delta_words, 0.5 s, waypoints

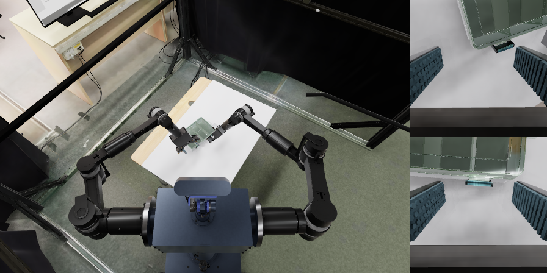R 52 1325 765, -28 92 26, 68 0 73, 72. L -75 1303 670, 30 95 9, 83 -31 46, 77. Camera 1366, 0 87 50, 100 0 0

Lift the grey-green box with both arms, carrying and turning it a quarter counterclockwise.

R right 16 down 10 away 8 tipaway 9 ccw 8 tipleft 12 open 5 L right 22 down 2 away 2 tipnear 3 tipleft 3 open 1
